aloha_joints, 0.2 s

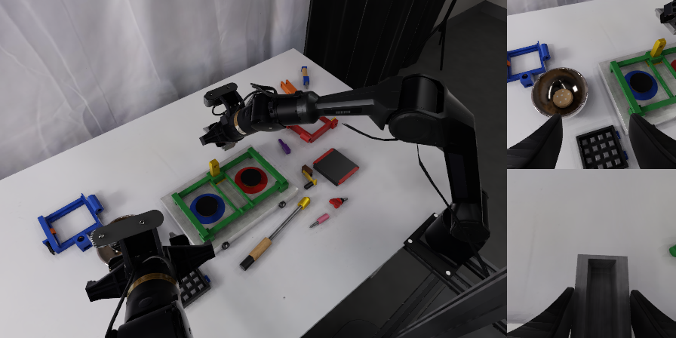R joints 25 123 -92 -30 28 56, 502 -48 105, 66 11 -74, 2 -99 -13, 46. L joints -18 49 -35 -2 30 2, 261 224 228, 74 -19 -64, -27 -96 -2, 55. Camera 0 227 697, 49 -37 -79, -60 -80 0
[-0.312, 0.855, -0.615, -0.032, 0.516, 0.037, 0.55, 0.435, 2.140, -1.607, -0.530, 0.496, 0.977, 0.46]

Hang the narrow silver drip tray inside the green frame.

[-0.312, 0.855, -0.615, -0.032, 0.516, 0.037, 0.53, 0.495, 2.068, -1.514, -0.583, 0.543, 1.096, 0.33]
